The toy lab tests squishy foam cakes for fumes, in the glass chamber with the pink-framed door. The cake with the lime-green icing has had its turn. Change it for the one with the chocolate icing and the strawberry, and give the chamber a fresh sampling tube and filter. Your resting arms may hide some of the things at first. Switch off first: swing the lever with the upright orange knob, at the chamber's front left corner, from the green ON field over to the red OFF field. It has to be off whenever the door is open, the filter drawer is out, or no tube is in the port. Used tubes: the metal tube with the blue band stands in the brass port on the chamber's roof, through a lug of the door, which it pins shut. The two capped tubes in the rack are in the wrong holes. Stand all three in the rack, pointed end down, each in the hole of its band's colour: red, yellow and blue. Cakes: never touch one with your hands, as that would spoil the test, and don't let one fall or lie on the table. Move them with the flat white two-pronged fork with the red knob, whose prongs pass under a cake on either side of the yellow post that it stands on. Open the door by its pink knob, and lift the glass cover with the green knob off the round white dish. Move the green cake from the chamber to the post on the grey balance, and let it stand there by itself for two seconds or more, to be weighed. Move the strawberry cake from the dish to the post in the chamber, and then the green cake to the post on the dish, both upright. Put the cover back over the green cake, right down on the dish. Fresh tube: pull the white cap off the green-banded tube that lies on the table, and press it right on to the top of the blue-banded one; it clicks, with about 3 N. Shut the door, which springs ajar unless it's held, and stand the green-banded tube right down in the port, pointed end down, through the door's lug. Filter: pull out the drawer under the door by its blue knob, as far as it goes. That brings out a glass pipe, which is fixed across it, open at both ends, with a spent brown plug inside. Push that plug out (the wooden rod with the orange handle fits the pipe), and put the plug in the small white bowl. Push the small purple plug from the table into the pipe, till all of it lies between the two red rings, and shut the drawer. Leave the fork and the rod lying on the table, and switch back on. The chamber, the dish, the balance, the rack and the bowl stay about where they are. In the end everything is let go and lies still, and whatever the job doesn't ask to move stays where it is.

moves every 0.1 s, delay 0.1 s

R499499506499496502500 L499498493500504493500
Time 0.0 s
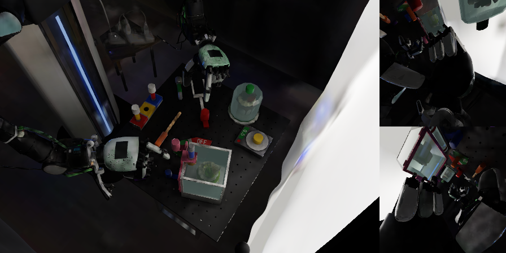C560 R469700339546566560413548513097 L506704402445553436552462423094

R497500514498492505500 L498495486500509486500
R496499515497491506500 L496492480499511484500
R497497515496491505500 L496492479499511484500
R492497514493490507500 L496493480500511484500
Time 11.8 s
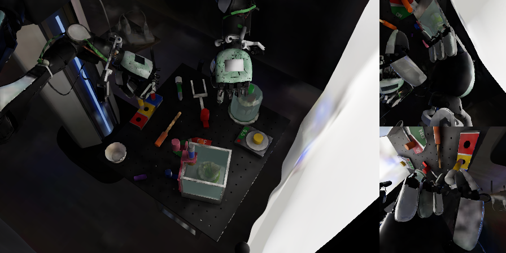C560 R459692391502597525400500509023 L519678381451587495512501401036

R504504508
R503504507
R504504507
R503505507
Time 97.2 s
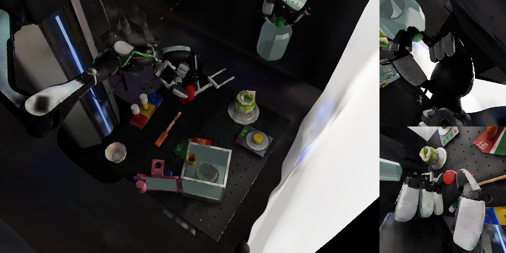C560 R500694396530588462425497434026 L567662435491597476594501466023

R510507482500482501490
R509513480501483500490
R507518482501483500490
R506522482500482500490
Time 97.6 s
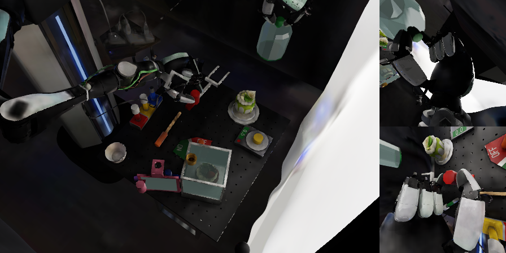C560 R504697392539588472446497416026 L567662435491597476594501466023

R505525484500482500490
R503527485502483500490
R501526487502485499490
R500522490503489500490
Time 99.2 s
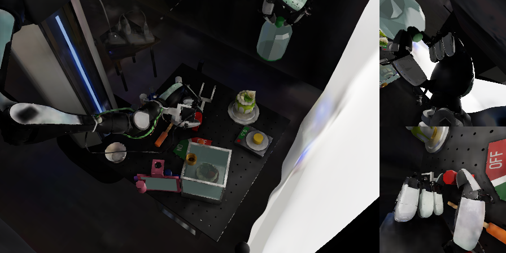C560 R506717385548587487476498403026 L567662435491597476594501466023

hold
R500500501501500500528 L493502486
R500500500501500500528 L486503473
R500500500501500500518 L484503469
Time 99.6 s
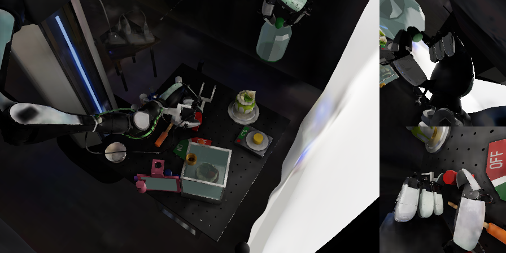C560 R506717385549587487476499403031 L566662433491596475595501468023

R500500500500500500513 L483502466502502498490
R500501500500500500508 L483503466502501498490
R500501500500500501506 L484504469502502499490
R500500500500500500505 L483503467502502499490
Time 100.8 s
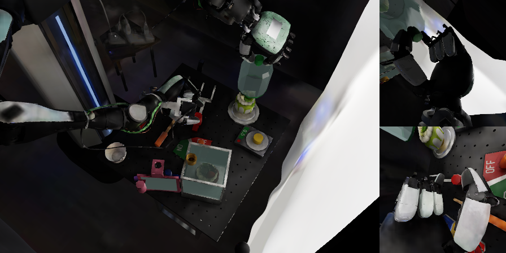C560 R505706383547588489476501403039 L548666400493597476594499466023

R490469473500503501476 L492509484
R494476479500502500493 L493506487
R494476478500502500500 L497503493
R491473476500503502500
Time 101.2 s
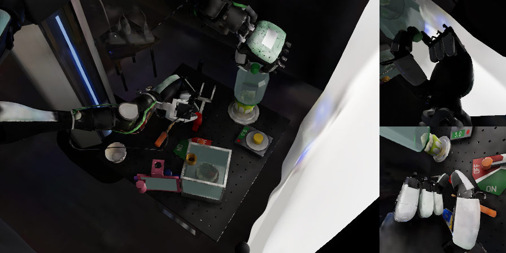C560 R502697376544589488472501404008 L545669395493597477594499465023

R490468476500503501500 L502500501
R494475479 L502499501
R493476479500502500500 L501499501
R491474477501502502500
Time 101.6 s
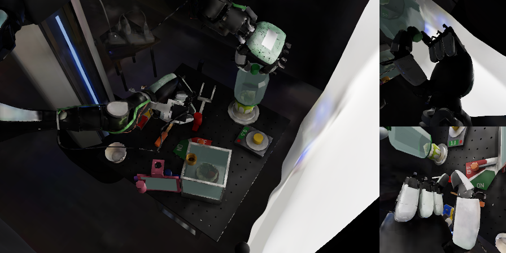C560 R499687369541590488469501405008 L545669395493597477594499466023

R491468475501502501500
R494476480
R493477479500503500500
R491475476501503502500
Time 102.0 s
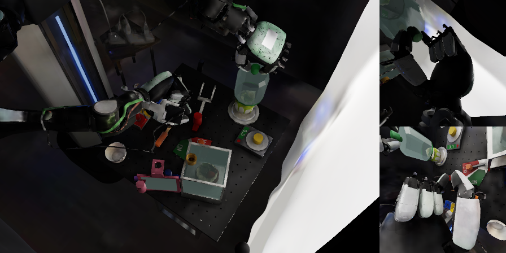C560 R496678362538592489468501405008 L545669395493597477594499466023

R491469474501503501500
R494476479
R493479477500503500500
R489479474501503503500
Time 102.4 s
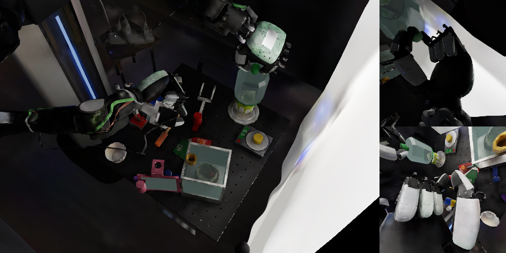C560 R493669355535593489465502406008 L545669395493597477594499466023

R489475469501504502500
R493481476501503500500
R491489474501503501500
R487495469501504504500
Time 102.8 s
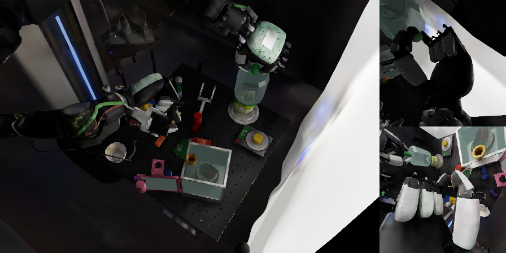C560 R489662346532594489462502408008 L545669395493597477594499466023

R485496462501505504500
R490496472501504502500
R489504473502503502500
R487512470502503503500
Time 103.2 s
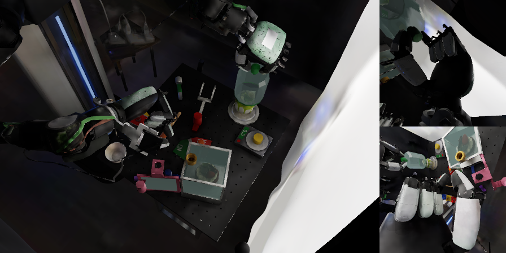C560 R485661335527595489458501409008 L545669395493597477594499466023

R485516466502504504500
R488513473501504504500
R489515475502504504500
R489518473502504503500
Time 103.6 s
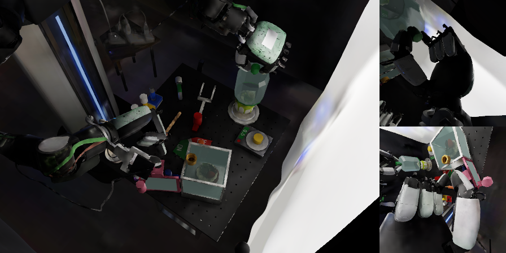C560 R480665325524597490454502411008 L545669395493597477594499466023

R486523469501504504500
R489518476501504504500
R488518476502504504500
R488519474502503503500
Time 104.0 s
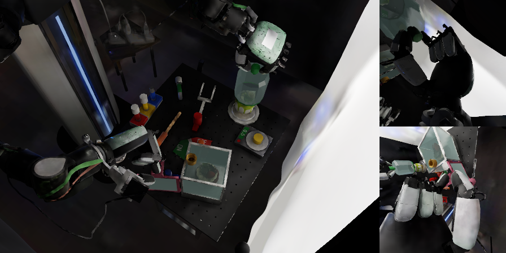C560 R477672316520598491451502413008 L545669395493597477594499466023

R486523470501504505500
R489518477501503504500
R492514482501502503500
R494513485501502503500
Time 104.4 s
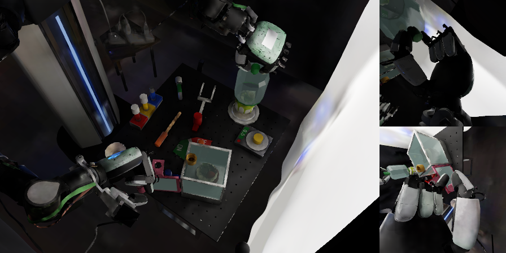C560 R472678307516598491448501415008 L545669395493597477594499466023

R494513485501502503500
R494510488
R495508490500501502500
R496507492
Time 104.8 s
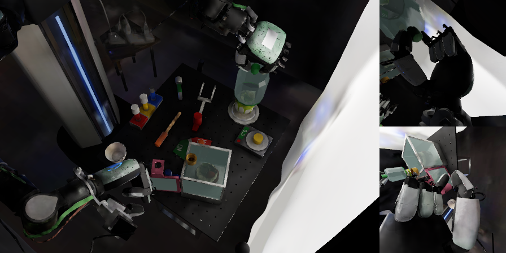C560 R470682301514599492446501416008 L545669395493597477594499466023

R498506494500501501500
R498506495
R497506494501501502500
R497505494
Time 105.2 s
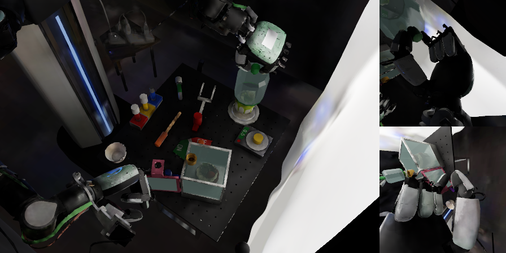C560 R469684299513599492445500416008 L545669395493597477594499466023

R498503496
R499502499
hold
hold
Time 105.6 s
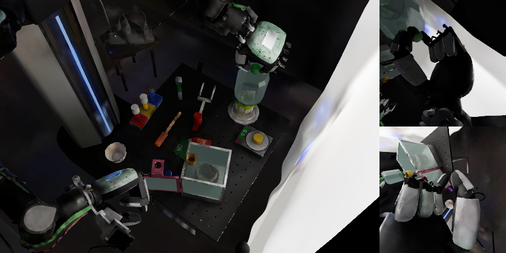C560 R468685298511599492444500417008 L545669395493597477594499466023

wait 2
L500510499
L499519498
L499528500
L499531502
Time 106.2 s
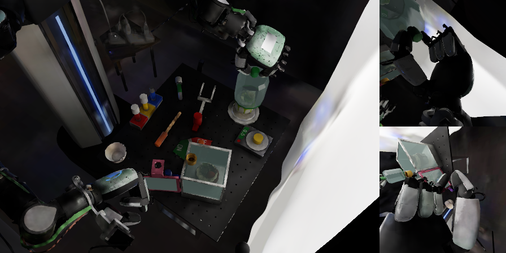C560 R468685298511599493445500417008 L545673394493597476594498467023

L501531503
L501529504
L501520504
L501516504
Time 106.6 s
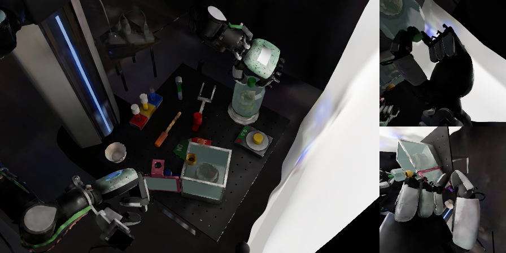C560 R468685298511599493445500417008 L545683394493597476594499466023

L501515502
L501514503
L501513503
L502510503
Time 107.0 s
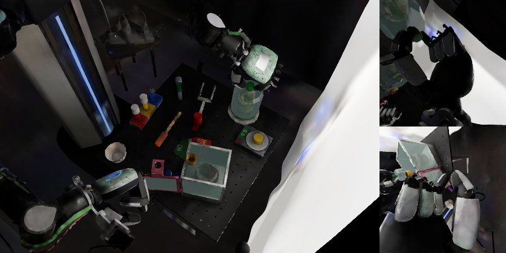C560 R468685298511599493445500417008 L545688394493597477594499466023

L501510502
L501507502
L501507502
L501508502
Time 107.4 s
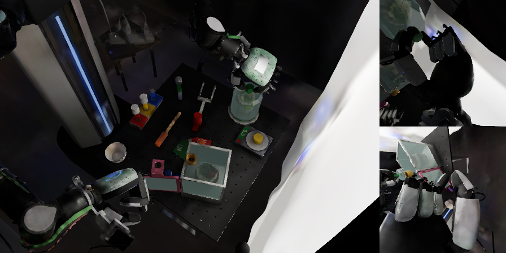C560 R468685298511599493445500417008 L545691394493597477594499466023

L501509502
L501507502
L501504501
L500504501
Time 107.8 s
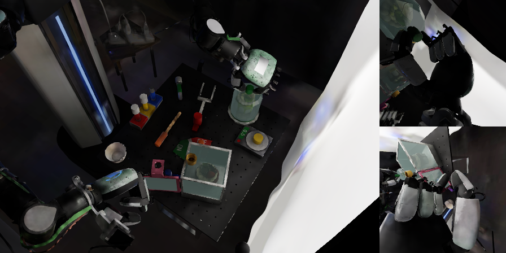C560 R468685298511599493445500417008 L545692394493597477594498466023

L500503501
L500503501
L500504501
L500503501
L499503501
L499503501
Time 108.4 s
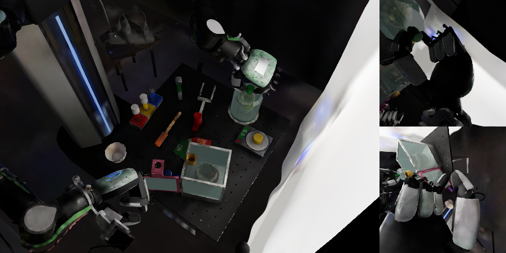C560 R468685298511599493445500417008 L546693394494597477594498466022

L499502501
L499502500
hold
R499500507 L500501501500500501528
R499501514 L500501500500500501528
R492501524500503500500 L500501500500499501519
R485500529500506500500 L501498501500499500513
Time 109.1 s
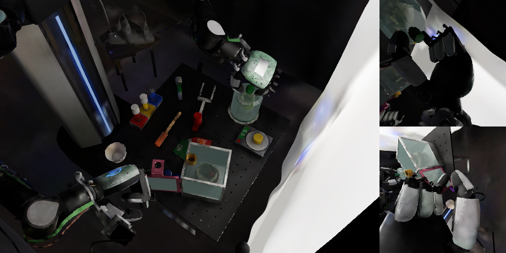C560 R469686301512599492444500417008 L546694394493597477594498465033

R482499532499507500500 L500497500500499500509
R482500533499507500500 L500498500500499500507
R487500532499506501500 L498483499500502500505
R490501530499505501500 L497469499500505500505
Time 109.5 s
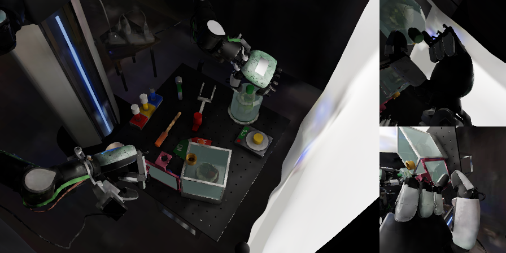C560 R465685314512599492436501423008 L545693394493597478594499466040

R495500523499503500500 L498468498498504500505
R501500527500504500500 L495481498498509500500
R506500530499506500500 L489493499499515500500
R512499535499506499500 L486498499499519501500
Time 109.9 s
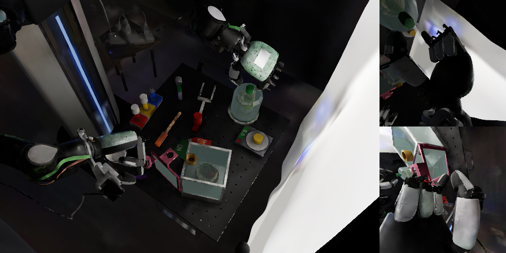C560 R464686323509599491431499428008 L543684393491597479589499455040

R517498537500505499500 L486497500499520501500
R522498533500504499500 L488496500498519501500
R526497530499504498500 L488496500498519501500
R526497526499504498500 L488497499499519501500
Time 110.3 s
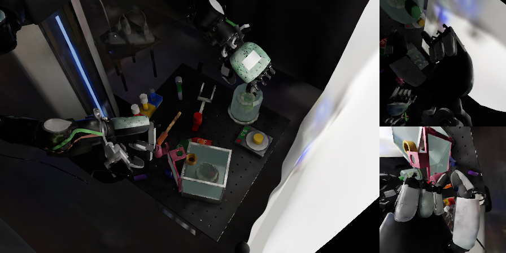C560 R470687334507599490424498435008 L537683392484597483573500431040

R524497522500503498500 L487497499498518501500
R516497515 L487496498498518501500
R508498508 L487496498498519501500
R503499504 L488496498498517501500
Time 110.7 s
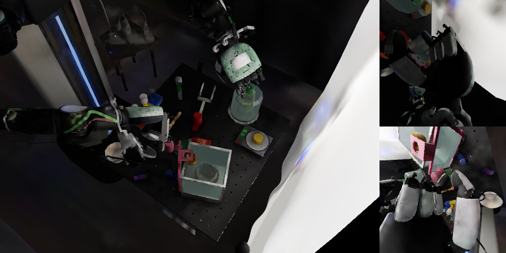C560 R477686340507599490422499438008 L531683391480597489550501413040

L490497499498513502500
L493497499499510502500
L497498500499505501500
L498498500499505501500
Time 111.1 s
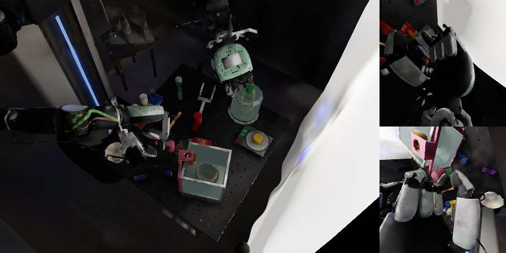C560 R477686340508599490422499438008 L526682390477597493532501405040

L496499500500508500500
L494498499499508502500
L494498499499508501500
L497499500500505501500
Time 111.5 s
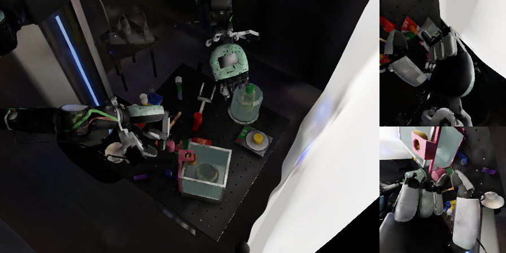C560 R477686341508599490422500438008 L524681389476597495520500402040

hold
L502500501
hold
hold
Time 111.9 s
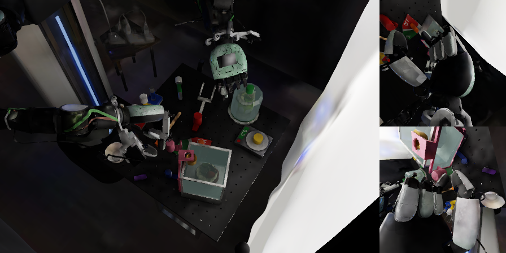C560 R477686341508599490422500438008 L524681389475597496518500402040

hold
R494498512501505496533
R489497525503510492533
R492497536503508491524
R497497538502504492515
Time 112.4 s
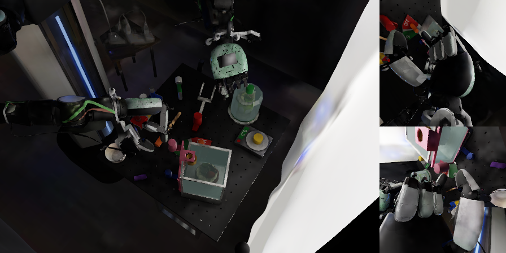C560 R476685347515598491417507444025 L524681389475597496518500402040

R503496537502503492510
R506497539503502492507
R507499542503501493506
R508500543503501493505
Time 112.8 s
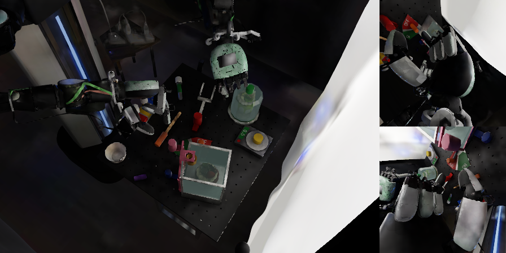C560 R478683360526596491416518449033 L524681389475597496518500402040

R507504543506502495500
R507507544507502496500
R508508543507503497500
R507513543508504500500
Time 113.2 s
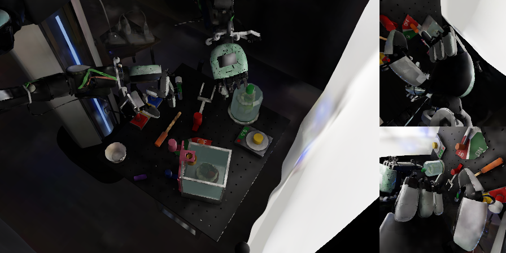C560 R481683373534594495415528455033 L524681389475597496518500402040

R507518543509506503500
R507520542509506505500
R507522542508506506500
R507524539506507507500
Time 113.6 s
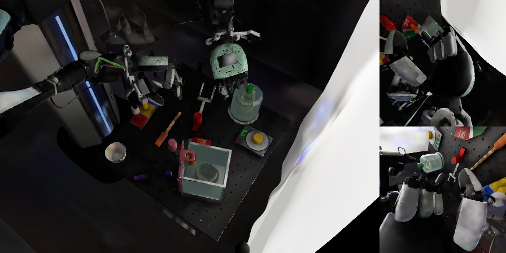C560 R483689387530595502410529466033 L524681389475597496518500402040

R507525537504507508500
R507526538502507509500
R507526538501508509500
R507526538501508508500
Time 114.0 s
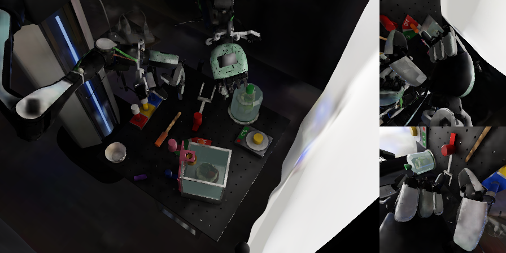C560 R486699397519598503404519479033 L524681389475597496518500402040

R507525538499508508500
R506523536498508508500
R505521533498507507500
R503514525498504504500
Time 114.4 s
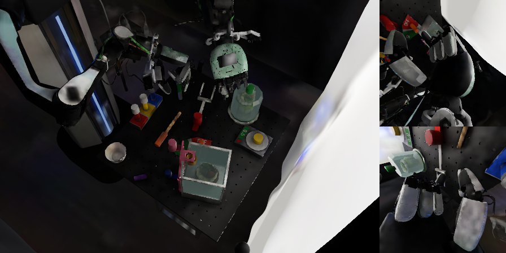C560 R488708408509600499401509492033 L524681389475597496518500402040

R502511520498504503500
R501511516498504504500
R500511513498505504500
R500509512499504503500
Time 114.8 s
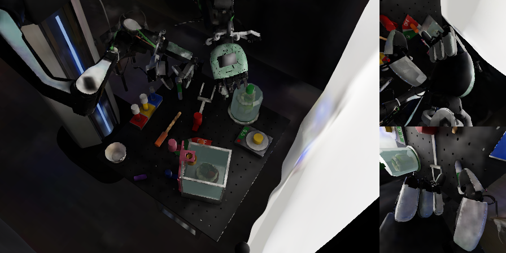C560 R489711415505600496400504498033 L524681389475597496518500402040

R500507511499503502500
R500507509499502502500
R500507507499503502500
R499507507499503502500
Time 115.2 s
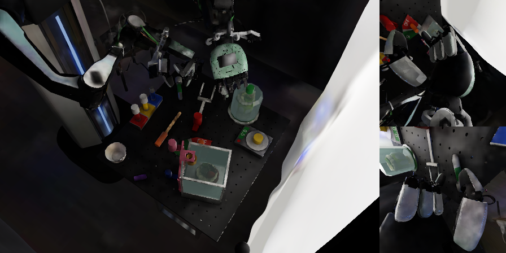C560 R490714418502600495400502502033 L524681389475597496518500402040

R499506507499503502500
R499505505
R500503502
R500502499
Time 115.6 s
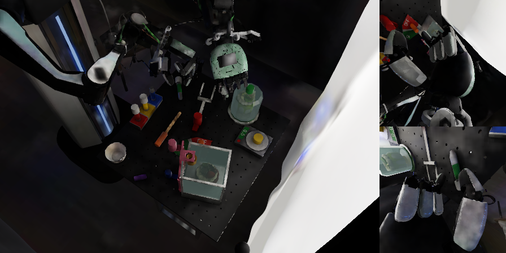C560 R490715420500600494400501504033 L524681389475597496518500402040

R499502498
R499502499
R499502499
hold
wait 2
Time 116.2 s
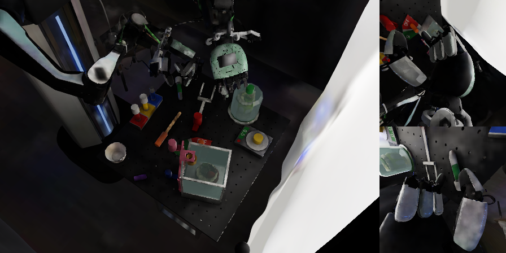C560 R490715420500600493400500505033 L524681389475597496518500402040

hold
R500507499500495500500
R500512499500490500500
R498515498500490501500
R498511497500494501500
R500507497500496500500
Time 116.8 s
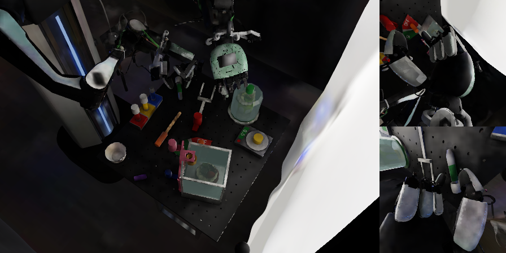C560 R489720420500600493400499495033 L524681389475597496518500402041

R500506498
R500507498
R499508499499498500500
R500508500
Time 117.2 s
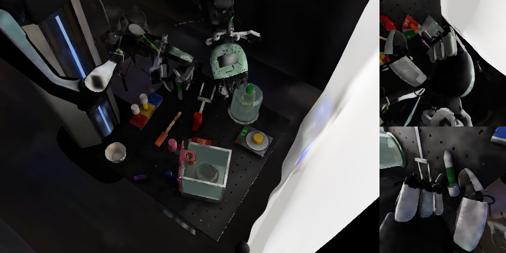C560 R489722420500600493400500492033 L524681389475597496518500402041

R501506500
R500505499501500500464
R500505499501500501464
R501504498500500501480
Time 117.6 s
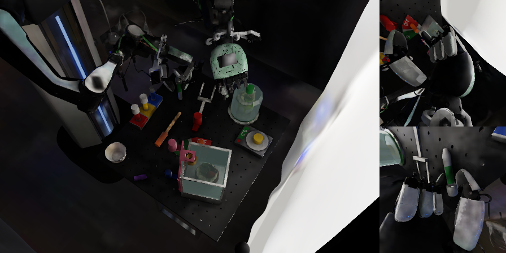C560 R489723421501600493400500490019 L524681389475597496518500402041

R500502497500500500491
R500502498500500500491
R499502498500500501491
R499502498
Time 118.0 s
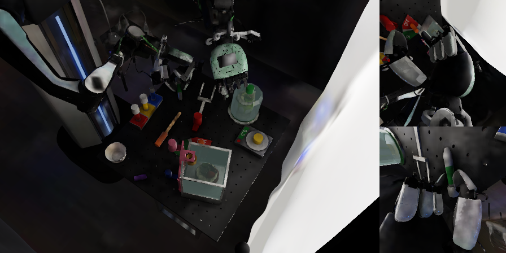C560 R489723421501600493401501490014 L524681389475597496518500402041

R499501499
R499501499
R499501499
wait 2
R499486499
R500472498
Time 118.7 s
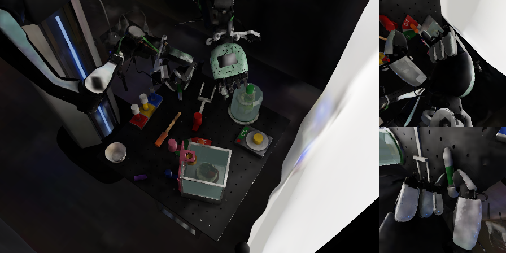C560 R489723420500600493401499490014 L524681389475597496518500402041

R504467494508499499491
R511466494516496497491
R511472486518497499491
R509477481518499500491
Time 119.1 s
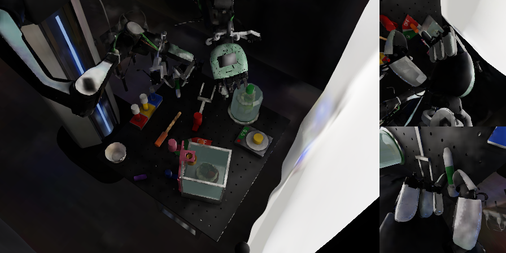C560 R488716419495600508401496488014 L524681389475597496518500402041

R508480481518500500491
R508480482518500499491
R507481483518500499491
R507481482517500499491
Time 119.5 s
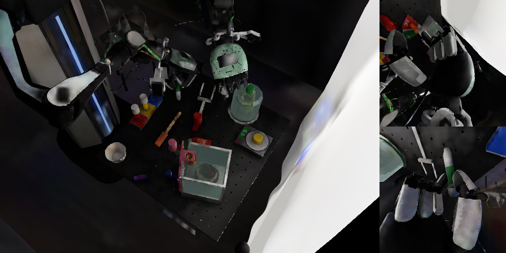C560 R489712414491593535401495488014 L524681389475597496518500402041

R507482482517501500491
R507483484518501499491
R507484484518501498491
R506484483517501498491
